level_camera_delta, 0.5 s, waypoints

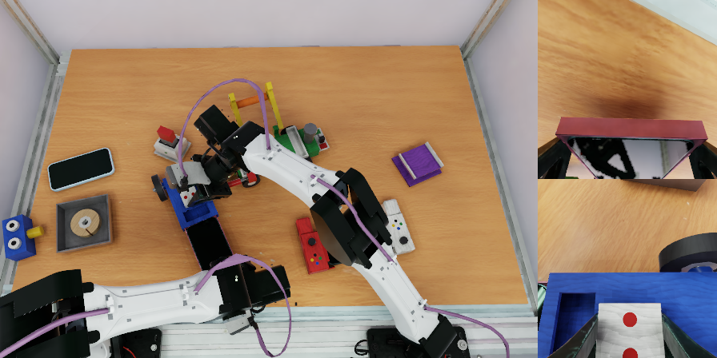R -171 807 309, -67 68 -30, -42 -1 91, 36. L -90 822 136, -17 92 36, -91 0 -43, 75. Camera 863, 1 92 40, 100 -1 0

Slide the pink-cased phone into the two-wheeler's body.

R502501498499499500489 L496500512500500499486
